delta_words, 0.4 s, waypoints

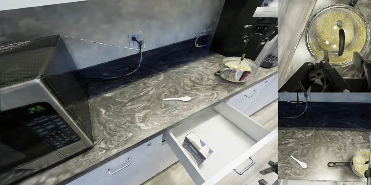R 582 265 616, -1 100 1, -78 -1 62, 48. Camera 464, -6 66 75, 100 9 0

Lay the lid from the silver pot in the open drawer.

R left 12 down 51 away 2 cw 1 tipright 1 open 1
